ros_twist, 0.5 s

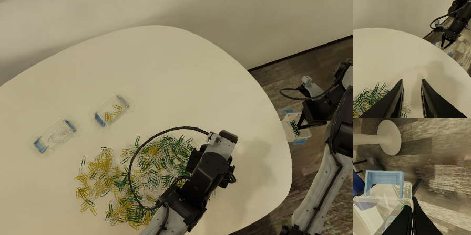R 303 -443 -53, -1 47 -88, -10 -88 -46, 2. L 272 -156 124, 58 -61 -54, -72 -69 0, 29. Camera 16 50 1100, 35 -13 -93, -35 -94 0

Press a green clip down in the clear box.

right_twist: {linear: {x: 0.017, y: -0.011, z: 0.122}, angular: {x: -0.28, y: 0.02, z: 0.03}}
right_gripper: {position: 0.000}
left_twist: {linear: {x: -0.011, y: 0.103, z: 0.044}, angular: {x: 0.05, y: 0.07, z: 0.13}}
left_gripper: {position: 0.041}
